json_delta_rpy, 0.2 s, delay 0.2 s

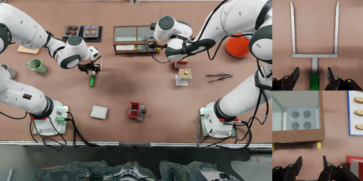R 410 -155 137, 30 -2 -95, 1 -100 2, 50. L 281 294 27, 1 0 -100, 0 -100 0, 66. Camera -234 -27 1034, 36 1 -93, 1 -100 -1

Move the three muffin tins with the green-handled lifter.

{"right": {"position": {"x": -0.4, "y": 0.2, "z": 0.1}, "rotation": {"roll": 0.0, "pitch": -0.2, "yaw": 0.0}, "grip": 0.56}, "left": {"position": {"x": -0.4, "y": 0.4, "z": -0.3}, "grip": 0.73}}
